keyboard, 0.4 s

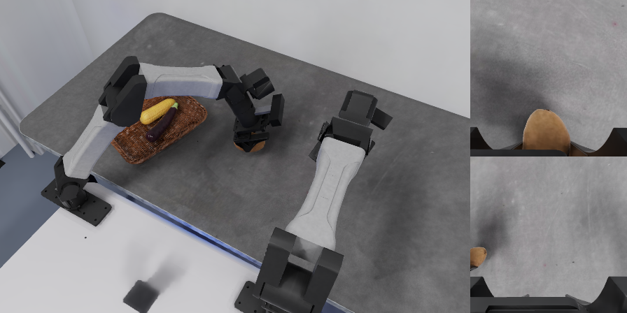R 216 692 471, 23 83 51, 79 14 -59, 47. L 39 851 674, 41 91 -5, -17 2 -99, 52. Camera 895, 0 81 59, 100 0 0

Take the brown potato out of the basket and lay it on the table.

R> x1 L> x40
